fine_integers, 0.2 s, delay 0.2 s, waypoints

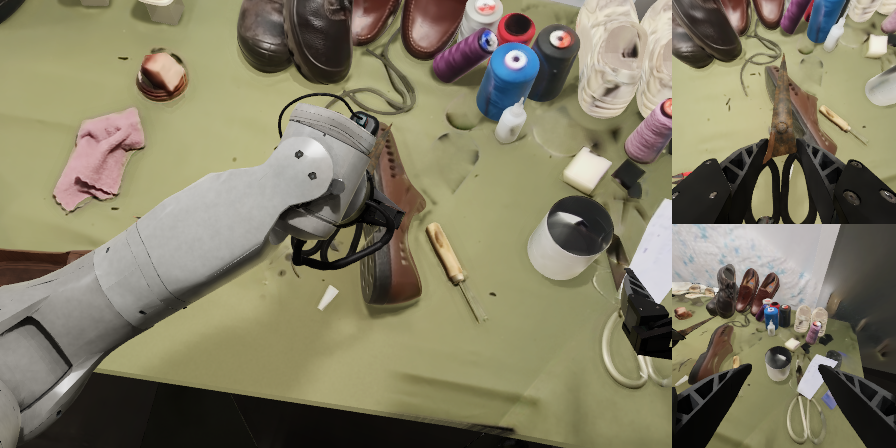R 358 -310 263, 79 19 -58, 25 -97 3, 82. L 430 24 154, 33 -10 -94, -29 -96 0, 35. Camera 101 -22 916, 36 7 -93, 18 -98 0
35772,-31037,26313,-26914,-3636,-13841,8240,43030,2444,15354,30131,-4414,5367,3491

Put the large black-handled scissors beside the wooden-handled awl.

35772,-31037,26313,-26914,-3636,-13841,8240,39390,-3433,15206,28880,-8216,5142,0
